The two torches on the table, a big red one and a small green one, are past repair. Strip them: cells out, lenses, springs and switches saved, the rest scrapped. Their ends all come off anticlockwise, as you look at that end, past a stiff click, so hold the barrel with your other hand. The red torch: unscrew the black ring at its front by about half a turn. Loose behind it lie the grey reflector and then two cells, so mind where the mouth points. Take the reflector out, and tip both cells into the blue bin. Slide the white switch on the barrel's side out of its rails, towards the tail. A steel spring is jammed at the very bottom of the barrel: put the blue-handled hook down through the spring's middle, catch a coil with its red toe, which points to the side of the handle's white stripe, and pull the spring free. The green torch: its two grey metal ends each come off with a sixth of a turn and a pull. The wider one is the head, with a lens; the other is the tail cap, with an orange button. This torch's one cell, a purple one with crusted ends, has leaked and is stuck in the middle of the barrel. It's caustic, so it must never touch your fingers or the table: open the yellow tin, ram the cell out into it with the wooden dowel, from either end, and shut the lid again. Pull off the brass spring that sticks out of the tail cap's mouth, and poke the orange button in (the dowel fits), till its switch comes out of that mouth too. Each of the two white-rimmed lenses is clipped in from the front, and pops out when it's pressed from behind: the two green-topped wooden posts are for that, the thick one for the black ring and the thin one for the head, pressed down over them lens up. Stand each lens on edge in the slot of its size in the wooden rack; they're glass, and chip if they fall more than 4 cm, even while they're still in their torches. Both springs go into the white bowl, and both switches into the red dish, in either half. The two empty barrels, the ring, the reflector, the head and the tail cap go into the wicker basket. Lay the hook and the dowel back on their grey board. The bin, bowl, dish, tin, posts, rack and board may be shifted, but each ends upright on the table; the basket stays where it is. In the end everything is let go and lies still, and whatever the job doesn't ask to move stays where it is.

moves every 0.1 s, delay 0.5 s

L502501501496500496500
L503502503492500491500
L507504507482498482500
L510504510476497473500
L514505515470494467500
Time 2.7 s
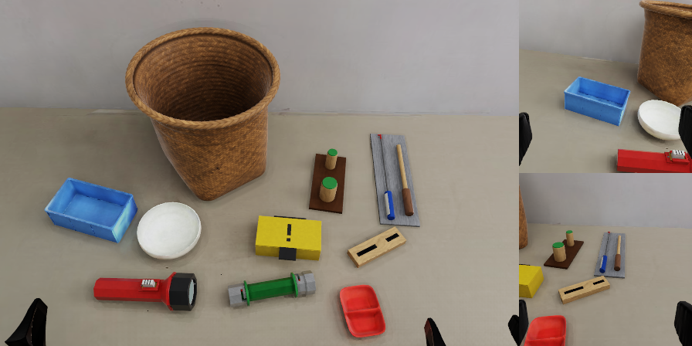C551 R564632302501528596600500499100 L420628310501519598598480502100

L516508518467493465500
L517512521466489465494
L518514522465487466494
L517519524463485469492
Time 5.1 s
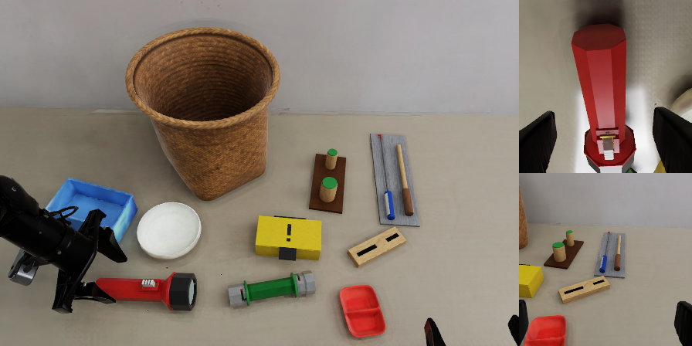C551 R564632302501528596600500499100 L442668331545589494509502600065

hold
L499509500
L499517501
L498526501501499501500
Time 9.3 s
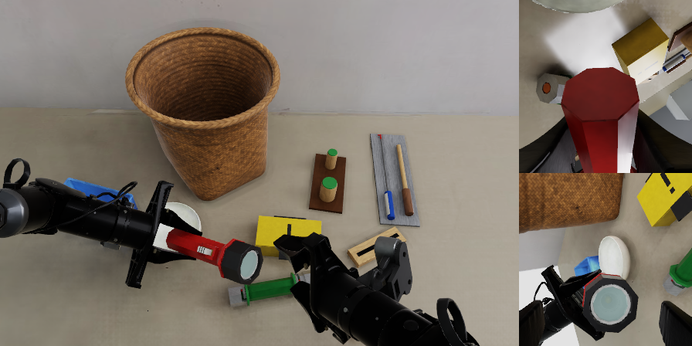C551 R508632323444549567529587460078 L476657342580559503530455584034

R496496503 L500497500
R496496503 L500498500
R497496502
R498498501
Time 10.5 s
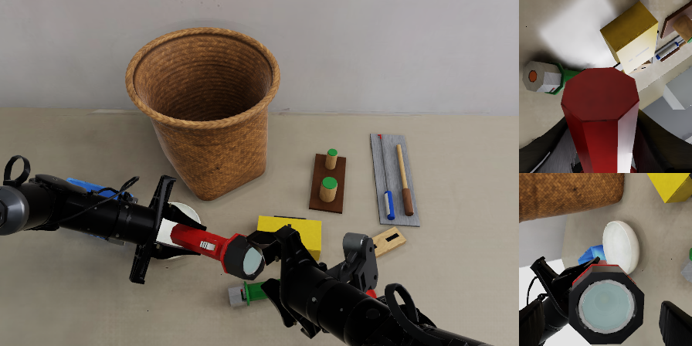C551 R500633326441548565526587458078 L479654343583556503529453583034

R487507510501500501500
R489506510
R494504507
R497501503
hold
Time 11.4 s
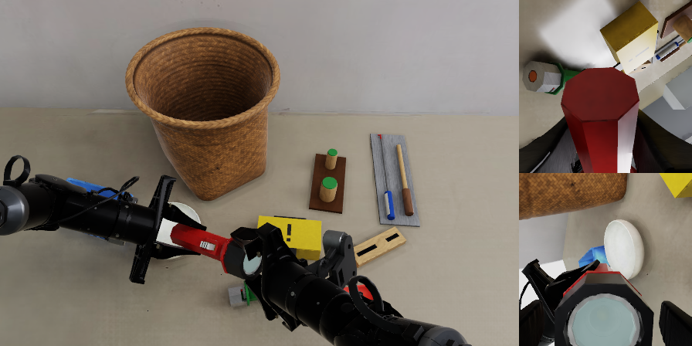C551 R495637330440547565524588459078 L479654343583556503529453583034

R500500500500500500460
R500500500500500500460
R500500500500500500460
R500500500500500500460
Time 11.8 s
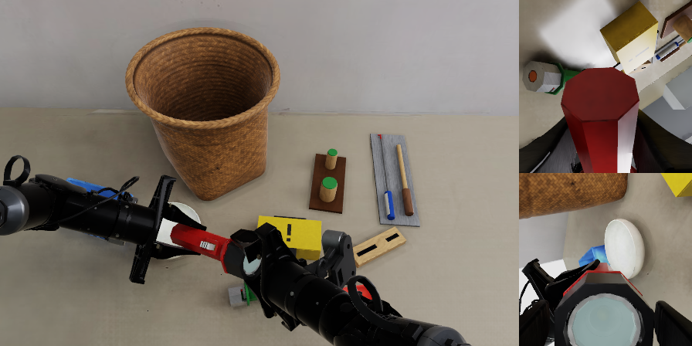C551 R495637330440546565524588460067 L479654343583556503529453583034

hold
R500500500504498497490
R500500500509495494490
R501499500519490488490
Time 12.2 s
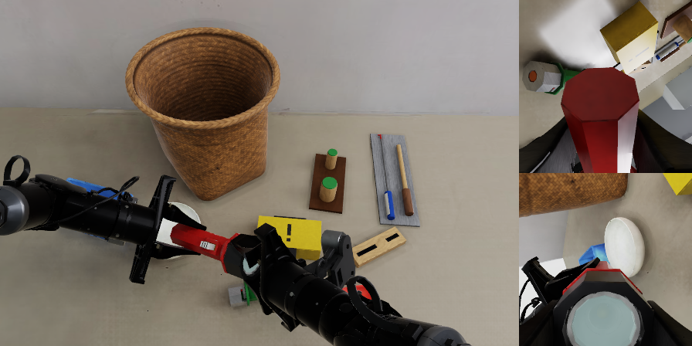C551 R494637330440546565524588460055 L479654343583556503529453583034

R501499499526487483490
R501499499531484479490
R501499499533483478490
R501498498534482478490
R501498498535482478490
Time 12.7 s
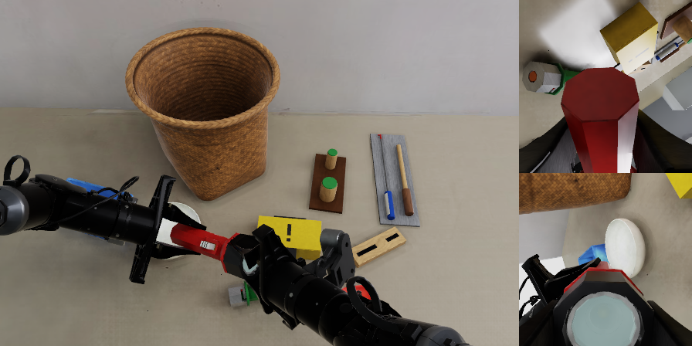C551 R494637330439545565529589465055 L479654343583556503529453583034

R501498498534482478490
R501498498534483478490
R501499498534483478490
R501498497534482478490
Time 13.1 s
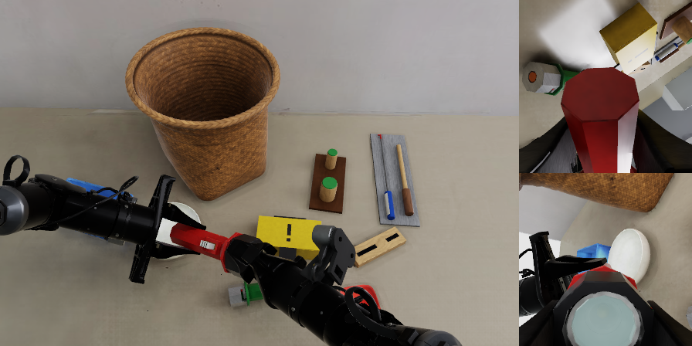C551 R494637329437538568551586500055 L478654343583556503529453583034

R501498497534482478490
R501498497534483478490
R501499497534483478490
R500499497534482478490
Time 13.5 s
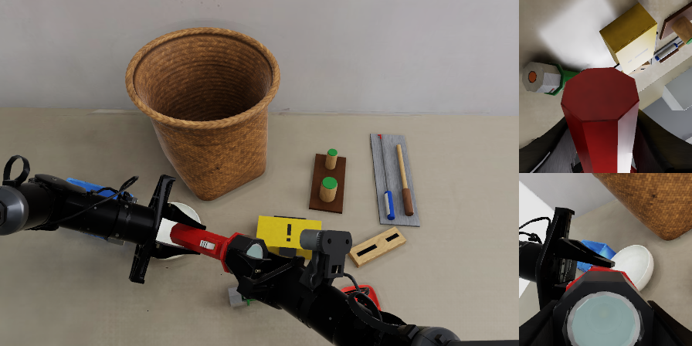C551 R494637329432530567567563540055 L478654343583556503529453583034

R500499497534482478490
R500499498534482478490
R500499498534482478490
R500499498534482478490
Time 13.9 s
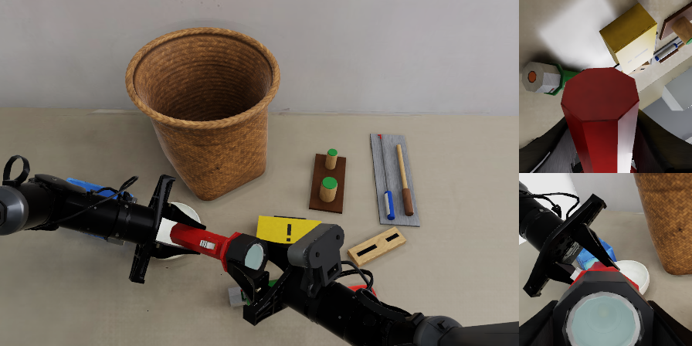C551 R494637328426525562567526570055 L478654343583556503528453584034

R500499498534483479490
R500500498533483479490
R500500498533483478490
R500500498533482478490
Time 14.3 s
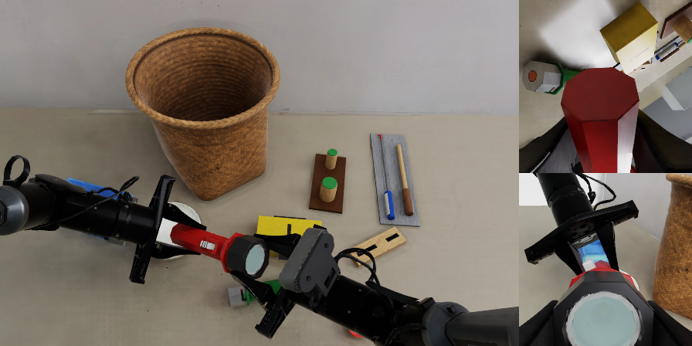C551 R494637327420523555552482583055 L479654343583556503529453584034

R501499498532484479490
R502498497529485481490
R507496495521489486490
R512493492514493490490
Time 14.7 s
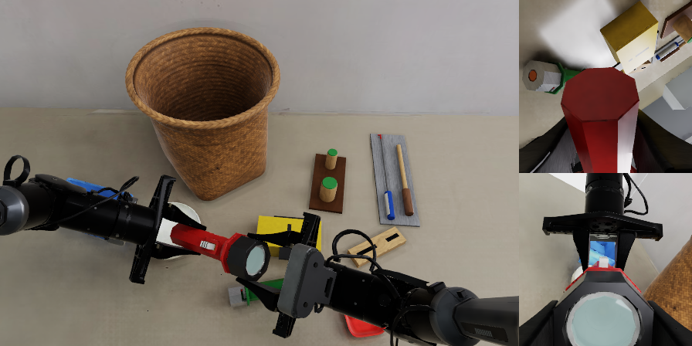C551 R495638327416524548530447579055 L479654343583556503529453583034

R516491489508496495490
R520490487504499497490 L497501503
R516493491 L497501504
R509496495 L497501503
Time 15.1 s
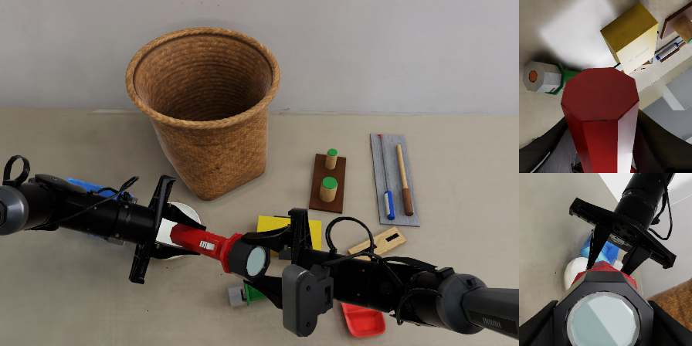C551 R496638326414530540498417556055 L479654343583556502529453583034

R505498498 L498501502
R504498499
R504498500
R504498500
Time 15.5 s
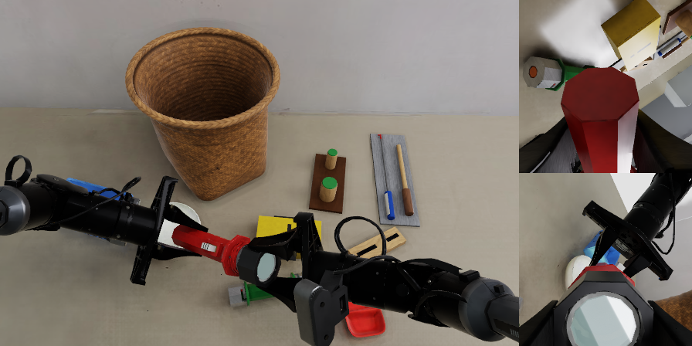C551 R500636323413533538487413547055 L479653342583555501530453583034

R503498500
hold
hold
hold
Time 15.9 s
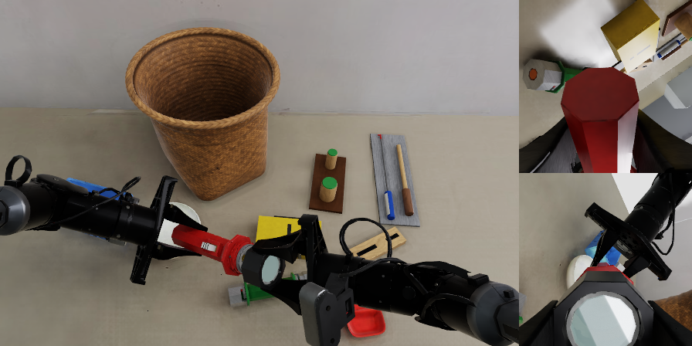C551 R500636322413533537487412546055 L479654342583556502530453583034

hold
R507497503499506502490
R513495507498512503490
R529494519495526505490
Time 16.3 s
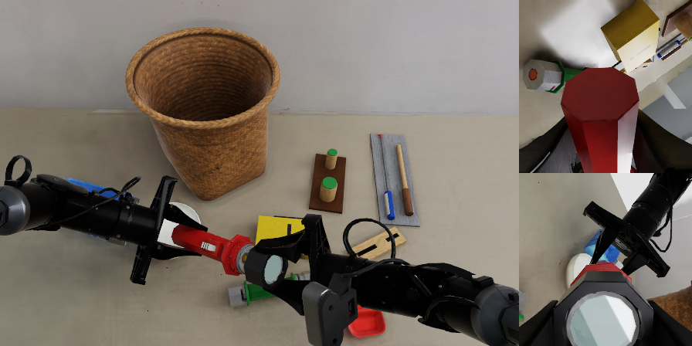C551 R501635322414533538488413547055 L479654342583556502530453583034

R542495530491537506490
R552503544486545506490
R556509552482548507490
R551518558476547507490
R544523560472544508490
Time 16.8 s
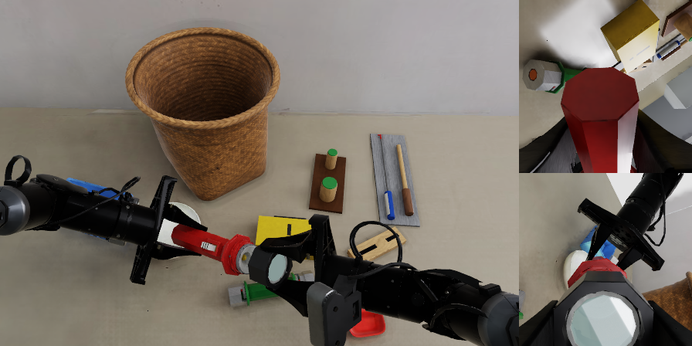C551 R503634322415531542492413549055 L479654342583556502530453583034

R530530561467539509490
R520537559463536510490
R515541554462536510490
R514541551462536509490
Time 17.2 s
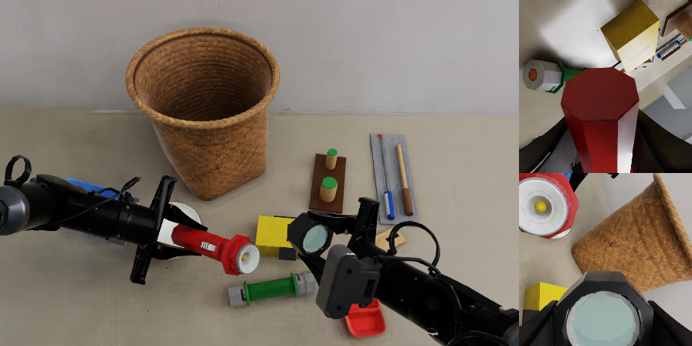C551 R519634335443534575527422556055 L479654342583556502530453583034

R516538544462537506490
R518535537462537505490
R514530522460533505490
R510526509459529506490
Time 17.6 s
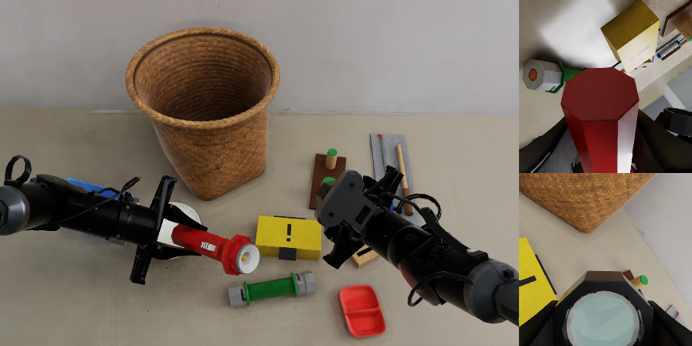C551 R530642356474556578562448559055 L479654342583556502530453583034

R502519497465520506490
R497513490472513506490
R497508490483506503490
R498505493490502501490
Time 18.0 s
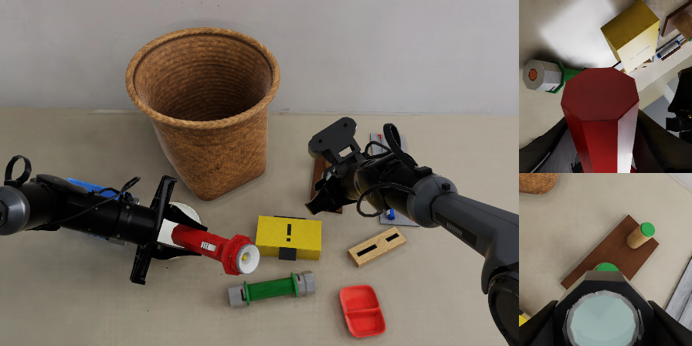C551 R535653372496583556587476543055 L479654342583556502530453583034

R500503495495500500490
R500502497497500500490
R500502497
R500502497
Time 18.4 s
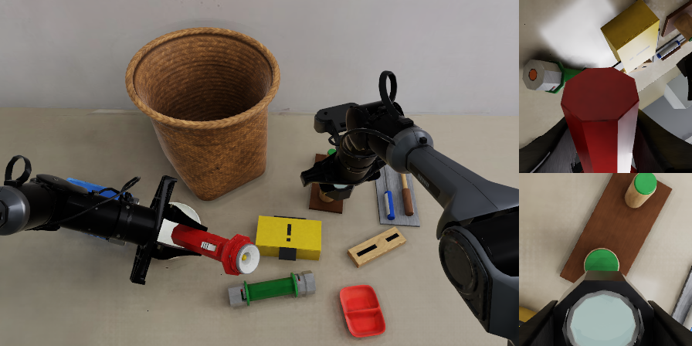C551 R536657375499596528596494526055 L479654342583556502530453583034

R500502498
hold
hold
hold
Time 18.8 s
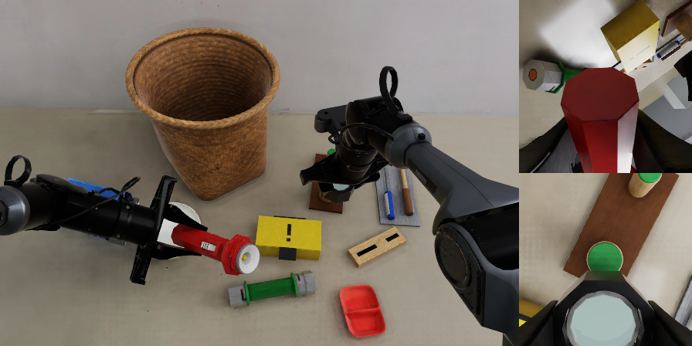C551 R536658374498598522597497524055 L479654342583556502530453583034

hold
R498501508
R496502516
R495504521
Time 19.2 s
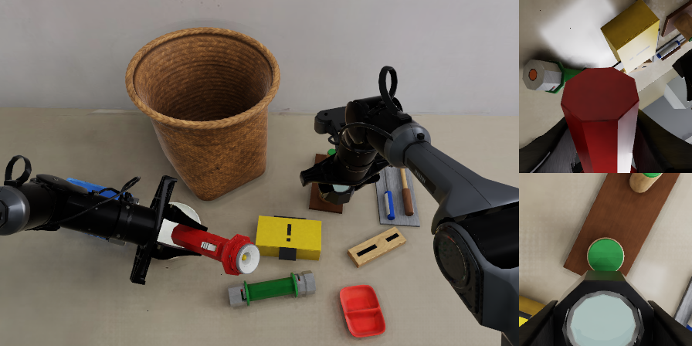C551 R536658373498598520597497524056 L479654342583556502530453583034

R495506522501500499490
R497506516
R498507510
R499507504
R500508502
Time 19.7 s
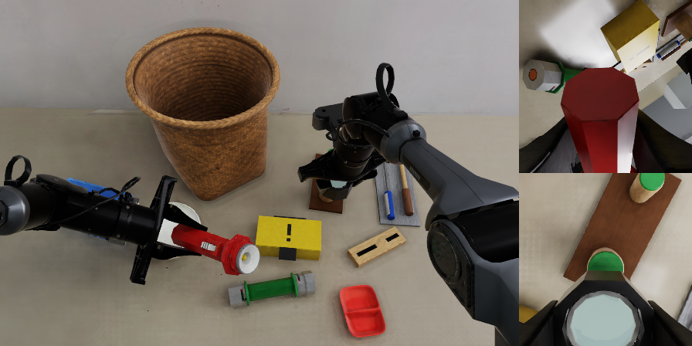C551 R535659377498598520597497524056 L479654342583556502530453583034

R500509501
R500511502
R500509502
R500506501
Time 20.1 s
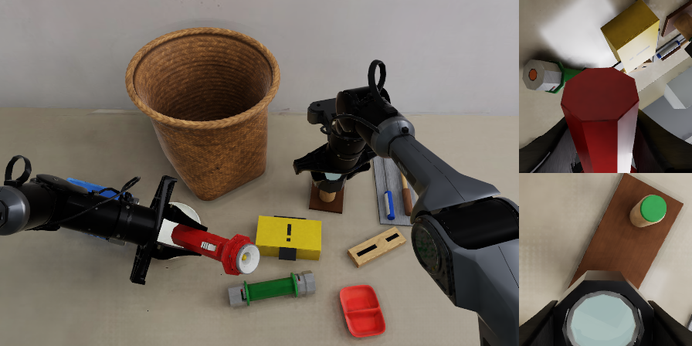C551 R534661382498598520597497524056 L479654342583556502530453583034

R500504501
R500502501
R500502501
R500502501
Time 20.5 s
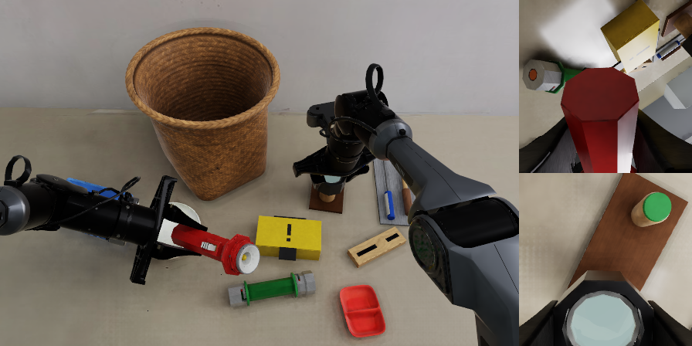C551 R534663382498598520597497524056 L479654342583556502530453583034

hold
hold
hold
hold
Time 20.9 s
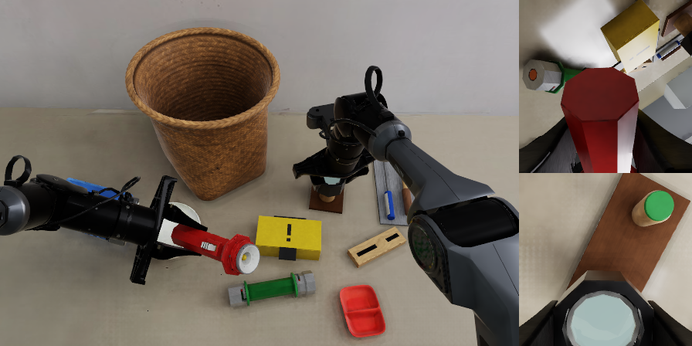C551 R534664382498598520597497524056 L479654342583556502530453583034

hold
hold
R499505500
R499511500
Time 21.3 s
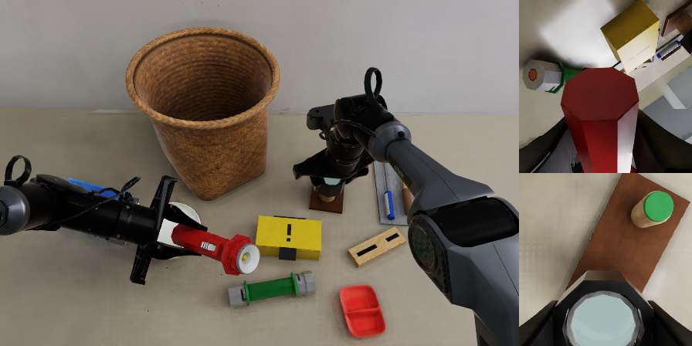C551 R534665382498598520597497524056 L479654342583556502530453583034

R499516500
R499519500
R499520500
R499520499
R500518498
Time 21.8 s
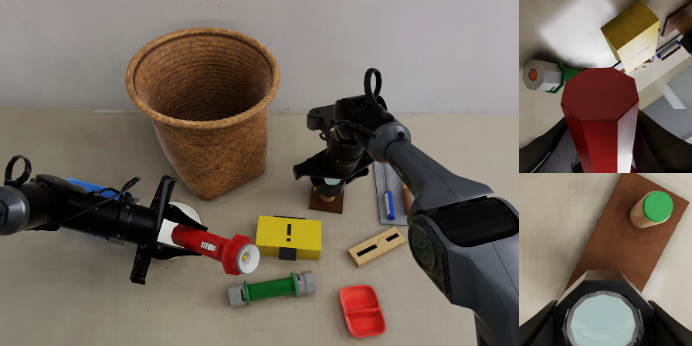C551 R534666382498598521597497524056 L479654342583556502530453583034

R500511498
R499503500
hold
R499495499503500501490
